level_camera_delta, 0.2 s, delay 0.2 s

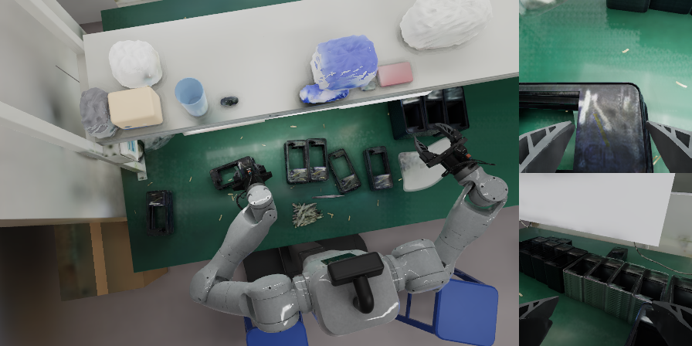R 564 1119 265, -55 26 79, 82 -2 57, 79. L -32 1324 174, -23 77 60, 93 0 36, 61. Camera 1384, 1 99 12, 100 -1 0

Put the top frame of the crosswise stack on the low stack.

L504493501500503500482
